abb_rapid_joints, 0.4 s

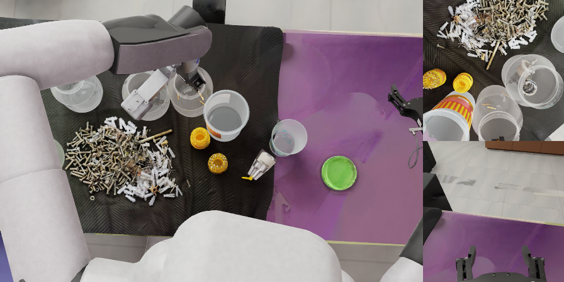R joints -9 8 22 -97 -11 28 41, 474 -316 217, 80 23 -56, 27 -96 0, 70. L joints -89 29 127 -80 57 -50 -21, 415 164 185, 0 0 -100, 55 84 0, 4. Camera 108 55 1270, 17 3 -99, 18 -98 0
T_ROB_R: MoveAbsJ [-8.8,8.5,22.3,-97.1,-10.6,27.8,41.3], vmax, fine, tool0;
T_ROB_R: g_MoveTo 70.4;
T_ROB_L: MoveAbsJ [-89.1,28.5,127.1,-80.5,57.5,-50.4,-21.2], vmax, fine, tool0;
T_ROB_L: g_MoveTo 3.6;

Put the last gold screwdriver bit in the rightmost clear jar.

T_ROB_L: MoveAbsJ [-85.7,26.7,127.7,-76.6,60.3,-48.8,-18.7], vmax, fine, tool0;
T_ROB_L: g_MoveTo 0.4;
